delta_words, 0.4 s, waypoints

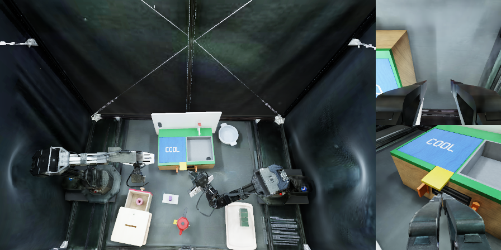R 31 1133 267, -60 28 75, 79 1 62, 0. L -216 1089 334, 0 97 25, -100 0 -3, 32. Camera 1239, 2 90 44, 100 -2 0

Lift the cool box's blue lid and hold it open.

R left 25 down 22 away 25 tipaway 5 ccw 2 tipleft 1 L right 0 tipaway 0 close 1
